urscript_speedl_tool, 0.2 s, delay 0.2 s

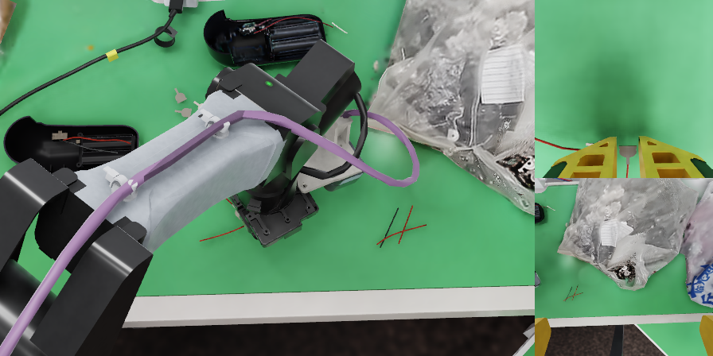R 272 548 266, -1 89 46, 100 0 0, 93. L -12 836 254, -1 100 -1, 49 0 -87, 10. Camera 856, -1 94 33, 100 1 0

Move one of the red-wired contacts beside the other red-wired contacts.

speedl(in_tool([0.000, 0.000, 0.000, 0.00, 0.00, 0.00]), a=5) # right
rq_move(0) # right
speedl(in_tool([-0.001, 0.002, -0.001, 0.00, 0.00, 0.00]), a=5) # left
rq_move(191) # left
